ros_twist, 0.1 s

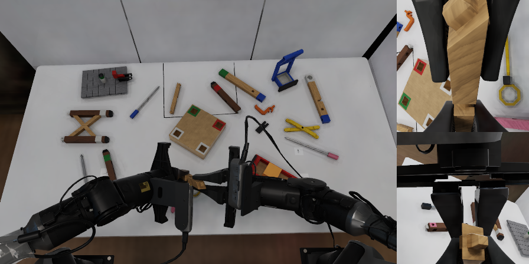R 169 11 259, 23 94 -23, 86 -9 50, 15. L 192 45 225, 38 -54 -75, -86 9 -50, 11. Camera 1 4 861, 43 1 -90, -3 -100 -2

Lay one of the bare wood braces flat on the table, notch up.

right_twist: {linear: {x: 0.000, y: 0.000, z: 0.000}, angular: {x: 0.00, y: 0.00, z: 0.00}}
right_gripper: {position: 0.028}
left_twist: {linear: {x: 0.000, y: 0.000, z: 0.000}, angular: {x: 0.00, y: 0.00, z: 0.00}}
left_gripper: {position: 0.000}
